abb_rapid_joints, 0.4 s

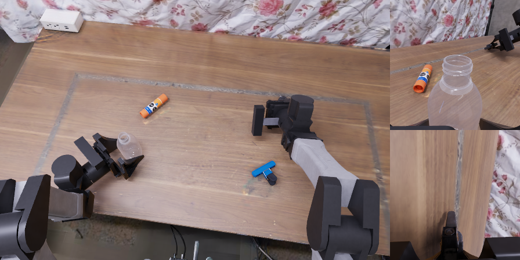R joints 2 137 93 8 -6 -94, 633 -255 32, 80 14 -58, 57 8 81, 27. L joints 15 119 32 76 53 7, 412 222 34, 78 -62 -11, -62 -78 3, 74. Camera 150 -1 782, 43 5 -90, 12 -99 0
T_ROB_R: MoveAbsJ [1.8,136.9,92.7,8.3,-6.2,-93.8], vmax, fine, tool0;
T_ROB_R: g_MoveTo 27.2;
T_ROB_L: MoveAbsJ [15.0,119.0,32.3,76.0,53.0,6.5], vmax, fine, tool0;
T_ROB_L: g_MoveTo 74.0;

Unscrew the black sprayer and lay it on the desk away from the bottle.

T_ROB_R: MoveAbsJ [2.4,137.7,92.3,9.1,-5.0,-93.5], vmax, fine, tool0;
T_ROB_R: g_MoveTo 56.6;
T_ROB_L: MoveAbsJ [14.2,117.3,32.3,74.9,53.2,7.4], vmax, fine, tool0;
